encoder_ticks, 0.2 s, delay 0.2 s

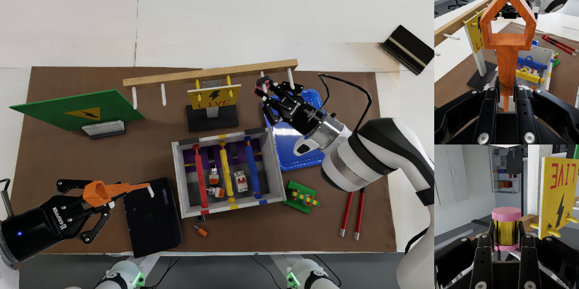R joints -4 4 19 -115 122 136 49, 685 -118 358, 63 78 -2, -78 63 5, 30. L joints -73 -68 41 -146 20 143 19, 418 219 433, 43 -73 -52, -86 -52 1, 20. Camera 454 18 866, 15 -2 -99, 0 -100 2
2002,2098,2261,744,3435,3597,2604,30,1219,1277,2517,392,2279,3673,2269,20

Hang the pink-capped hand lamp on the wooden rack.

2003,2098,2264,747,3410,3611,2610,0,1219,1276,2517,392,2279,3672,2269,0
